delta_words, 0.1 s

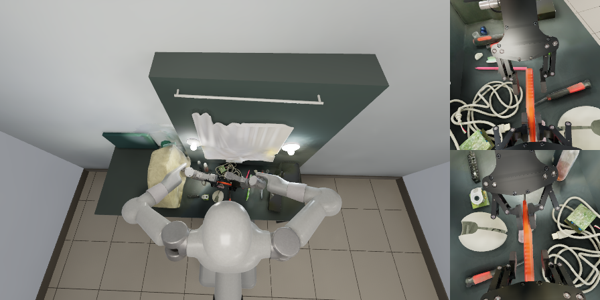R 14 1222 300, -63 76 16, 24 0 97, 35. L -44 1224 314, 81 58 -9, -20 13 -97, 9. Camera 1332, -1 91 41, 100 1 0

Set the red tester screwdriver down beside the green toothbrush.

R right 0 tipaway 0 close 35 L right 0 close 9
